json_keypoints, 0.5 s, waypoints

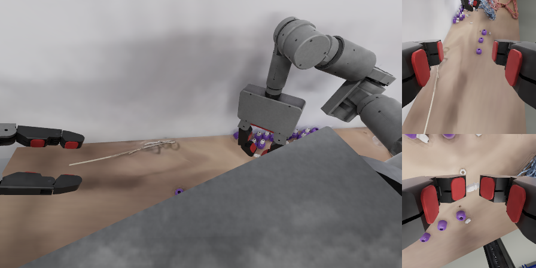R 346 -362 106, -17 3 -99, -84 -52 13, 4. L 471 189 309, -13 -78 -61, -98 19 -4, 106. Base. Head -25 55. Camera 126 -28 778, 50 -22 -84, -42 -91 -1
{"right": {"points": [365.9, -364.7, 224.6, 356.1, -355.4, 104.7, 335.7, -368.0, 107.9]}, "left": {"points": [487.0, 282.2, 382.3, 409.7, 200.8, 306.3, 533.2, 176.5, 311.2]}, "base": [0.0, 0.0, 0.000], "head": [-0.437, 0.960]}

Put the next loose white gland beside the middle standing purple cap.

{"right": {"points": [378.6, -190.7, 170.8, 377.7, -182.7, 50.6, 367.6, -199.9, 51.2]}, "left": {"points": [486.9, 282.1, 382.3, 409.9, 200.6, 306.3, 533.0, 176.4, 311.3]}, "base": [0.0, 0.0, 0.001], "head": [-0.434, 0.957]}
